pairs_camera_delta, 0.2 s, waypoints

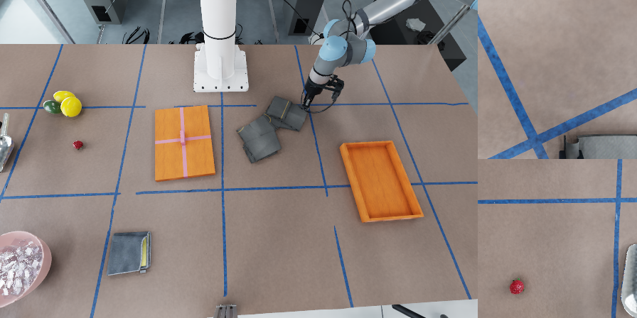R -763 -96 675, 7 37 93, -100 6 5, 88. L 297 -238 1008, -5 42 90, -40 82 -41, 12. Camera 825, 4 -42 -91

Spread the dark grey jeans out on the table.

L: position x=+17 y=+21 z=-10 rotation rx=-0.4 ry=+3.8 rz=+8.4 grip=-12
